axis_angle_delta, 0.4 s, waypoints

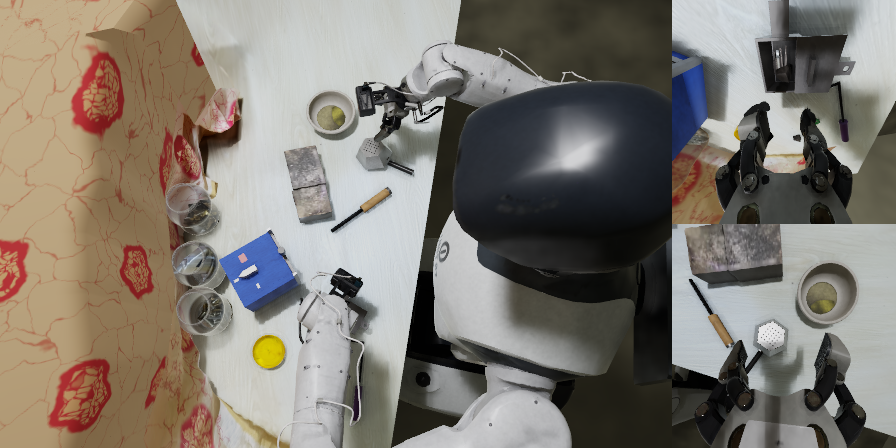R 294 -394 143, 54 20 -82, 35 -94 1, 100. L 299 129 72, 0 0 -100, -94 35 0, 40. Camera 269 191 1206, 6 -27 -96, -98 -20 0

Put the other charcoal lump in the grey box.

right gripper: 10.0
left position: 1.9 16.3 0.2; rotation: 0.14 0.41 0.90 0.1; gripper: 4.1
